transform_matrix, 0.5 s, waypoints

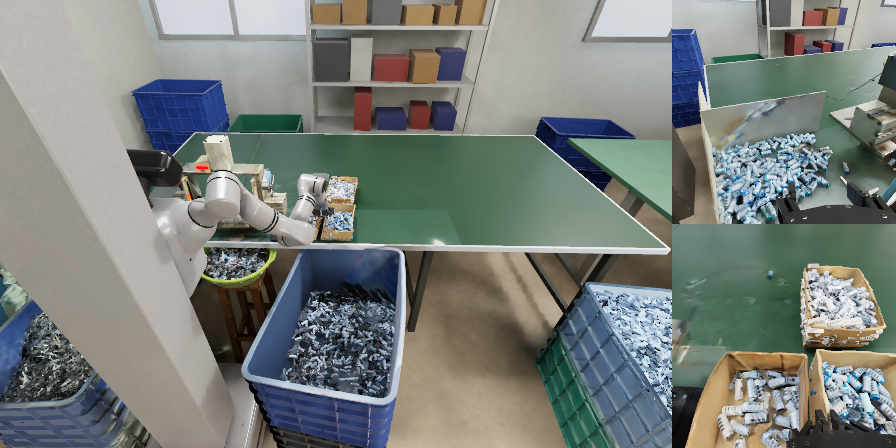R 454 -444 62, 58 -6 -81, 2 -100 8, 10. L 332 412 178, 74 -33 -59, -40 -92 2, 64. Camera -673 -540 876, 80 3 -61, 4 -100 0
right matrix: 0.817 0.015 0.577 0.454 0.060 -0.996 -0.058 -0.444 0.574 0.082 -0.815 0.062; gripper: 0.010
left matrix: 0.543 -0.400 0.739 0.332 -0.223 -0.916 -0.332 0.412 0.810 0.016 -0.587 0.178; gripper: 0.064

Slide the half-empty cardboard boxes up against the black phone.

right matrix: 0.817 0.018 0.576 0.449 0.056 -0.997 -0.048 -0.444 0.574 0.071 -0.816 0.092; gripper: 0.027
